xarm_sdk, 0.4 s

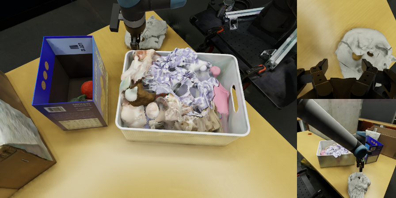R 539 -319 92, -22 -22 -95, -72 -62 31, 69. Camera 893 143 686, -30 -34 -89, -74 67 -1
arm.set_servo_cartesian([539.2, -318.7, 92.1, 161.8, -1.2, -49.1])
arm.set_gripper_position(688)

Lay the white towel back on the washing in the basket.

arm.set_servo_cartesian([532.3, -315.3, 93.8, 160.5, -0.7, -46.3])
arm.set_gripper_position(749)
